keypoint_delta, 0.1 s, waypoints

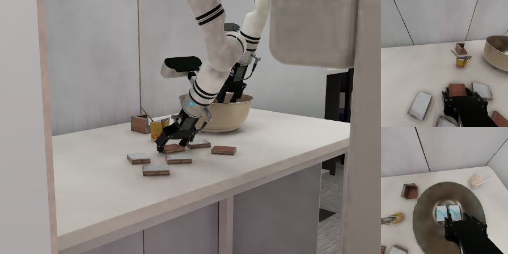R 109 244 1524, -26 91 31, 77 0 64, 46. L -44 307 1247, -38 75 55, 83 1 56, 60. Camera 326, 0 21 98, 100 0 0

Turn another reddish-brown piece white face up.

R500500500504500503496500497 L502502499488499494513500510
